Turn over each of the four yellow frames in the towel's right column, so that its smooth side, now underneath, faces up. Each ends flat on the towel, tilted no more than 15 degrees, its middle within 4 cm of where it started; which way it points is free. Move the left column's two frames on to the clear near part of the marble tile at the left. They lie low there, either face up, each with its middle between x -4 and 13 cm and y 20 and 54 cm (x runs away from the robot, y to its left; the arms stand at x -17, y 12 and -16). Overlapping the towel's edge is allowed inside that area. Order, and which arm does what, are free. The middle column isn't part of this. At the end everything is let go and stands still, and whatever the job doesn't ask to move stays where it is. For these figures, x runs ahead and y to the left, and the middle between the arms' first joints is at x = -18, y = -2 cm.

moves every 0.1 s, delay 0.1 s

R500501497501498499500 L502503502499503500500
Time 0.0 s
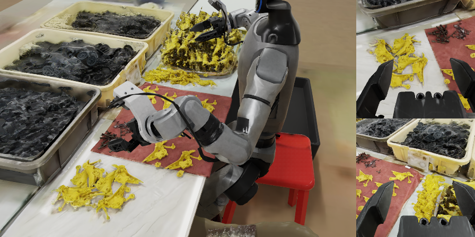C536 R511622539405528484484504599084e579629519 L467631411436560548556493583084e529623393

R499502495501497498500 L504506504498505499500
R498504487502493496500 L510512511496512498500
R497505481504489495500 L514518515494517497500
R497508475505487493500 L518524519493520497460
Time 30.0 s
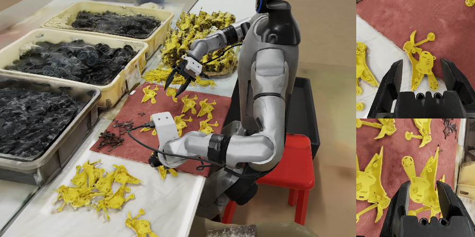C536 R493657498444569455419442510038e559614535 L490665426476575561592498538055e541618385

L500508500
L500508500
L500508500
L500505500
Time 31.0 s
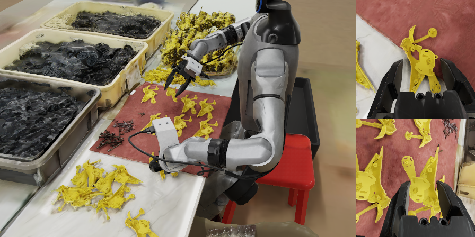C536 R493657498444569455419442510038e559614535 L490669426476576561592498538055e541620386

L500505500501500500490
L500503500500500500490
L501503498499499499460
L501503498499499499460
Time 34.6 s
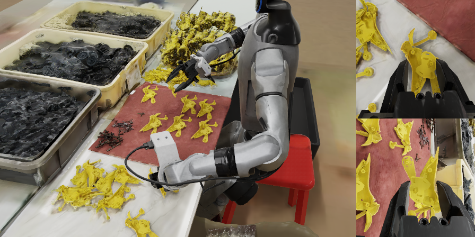C536 R493650497425544450443419516038e567614535 L489668411473576559591499542039e544617384

R499488501499500514490 L501505499500499499518
R499488500498500514490 L501504498500499499518
R500489500498500514490 L501498499501500497515
R500489500498500514490 L502492499502500494500
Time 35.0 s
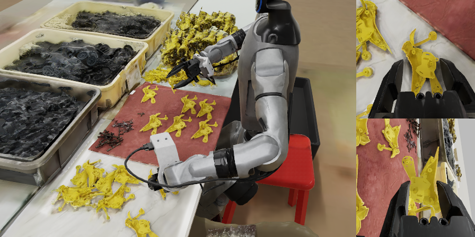C536 R493646497419529449457411518038e569615534 L489669411474576560591499542055e543617384

R501490500498500514490 L502481509505501489500
R501490500498500513490 L502472517507501485500
R501494500499500509490 L503478516506501488500
R501494500499500508490 L505483520506501487475
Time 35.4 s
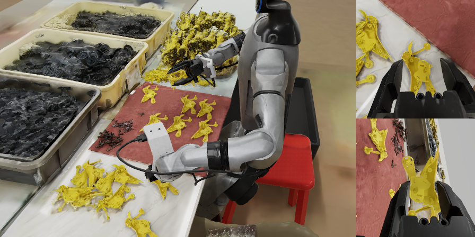C536 R493642497415515449472406520038e570617533 L489661414483575564591487539055e539615384

R501494500499500508490 L504482527507501486475
R501494500499500509490 L502479530507501485486
R501495500499500509490 L505482531507501484500
R501495500499500509490 L505483533507501484500
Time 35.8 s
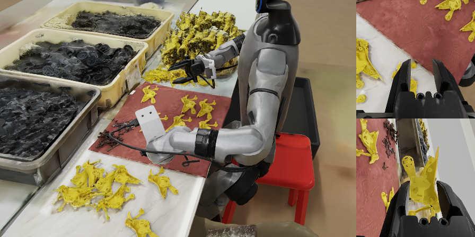C536 R493640496414505449482404522038e571618532 L489653424495570571589471535031e534613385

R501495500499500509490 L505484533507502484500
R502494500499500509490 L504485534507502484500
R501494500499499509490 L504486535506502483500
R501494500499499509490 L503488533506501484500
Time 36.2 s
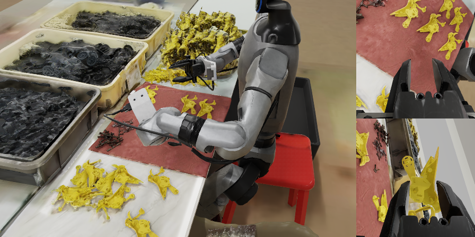C536 R493637496414494448492403524038e570619531 L490646437509563577584454528031e526614389

R501494500499500509490 L503488533506501484500
R502494499498500509490 L503488535506501484500
R501493499498500509490 L502487535506501484500
R501494500499500509490 L502488535506501484500
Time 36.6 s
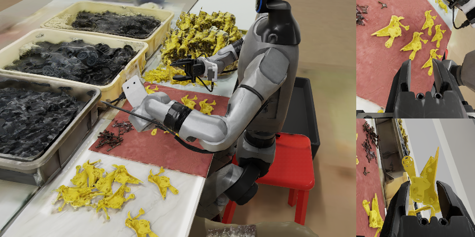C536 R493635496416484449503403526038e570621530 L491640449521554582575438521031e518615397

R501493500499499509490 L502488536506501484500
R501494499499499509490 L502488536506501485500e482496524
R501494499499499509490e498507494 L502489536506502486500e484495525
R501495498499500509490 L502489537506502485500
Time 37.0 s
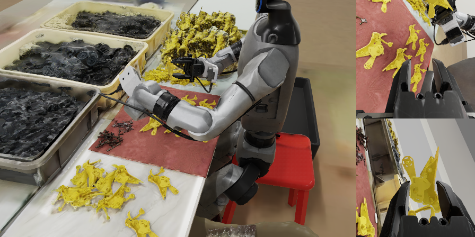C536 R493632496418473449514405528038e568622529 L492635462531542585564424514031e511615406

R501494500499500508490 L503491536506502486500
R501497500500500505490 L501494523503501491500
R501497500499500505490 L501496519503501493500
R501496499499500505490 L502495519503501493500
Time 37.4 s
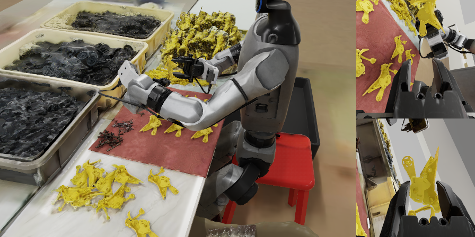C536 R494631496421466449522407529038e568624528 L493633473538531587552415507031e508615414

R501497499499500505490 L503495520504502493500
R500497499500499505490 L502495517503501494500
R500498499500500504490 L502495514502502495500
L502495512502502496500
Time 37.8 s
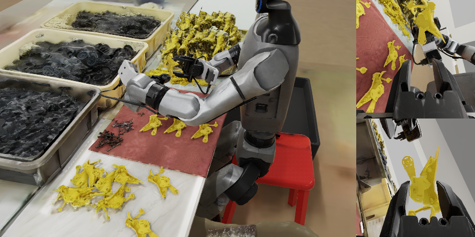C536 R494629496423460450527409530038e567625527 L493632479541524588545411503031e507615419

R501500498499500502490 L502496508
L503497509501501498500
R500500499500500502490 L503497510502502498500e497494505
L504497511502502497500e497494506
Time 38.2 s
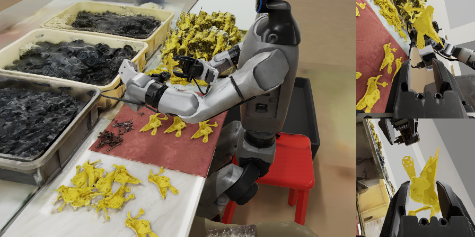C536 R494629496424458450530409531038e566625527 L494631481543520588541409501031e506615421

R500499499500499502490 L503499510501502498500
L503498507
L501498505
L501497504
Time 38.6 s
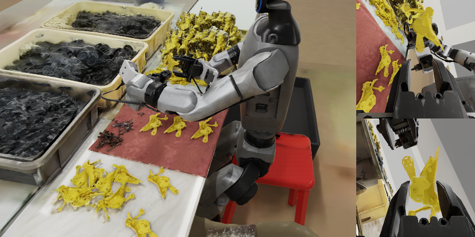C536 R494629496425457450531410530038e566625527 L495631483544517588538408499031e506614422

L501497503
L501497503
L502497504
L501498503
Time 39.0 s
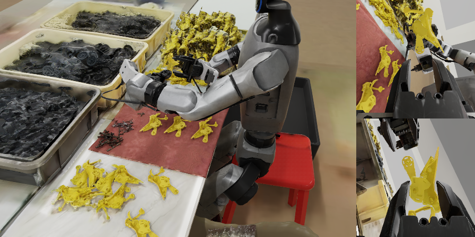C536 R494629496425457449531410531038e566625527 L495631483544517588539408499031e506614422

hold
hold
hold
hold
